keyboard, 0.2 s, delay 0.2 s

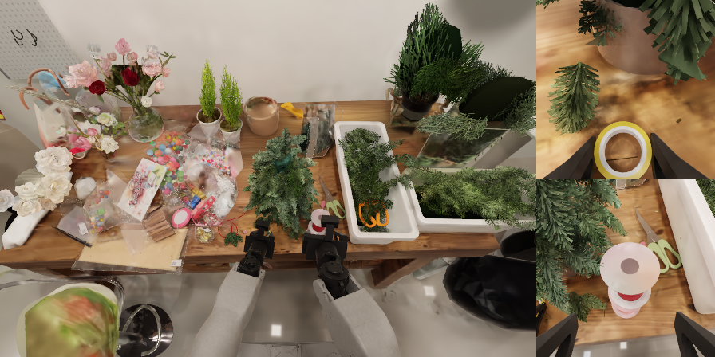R 154 766 293, 6 62 79, 100 1 -9, 76. L -22 934 360, 21 58 79, 97 0 -25, 40. Base. Head 0 57. Camera 949, -1 84 54, 100 1 0

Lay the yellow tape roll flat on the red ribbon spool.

R> d3 r3 e1 j2 x11 L> d5 r12 s2 i1 l1 x40
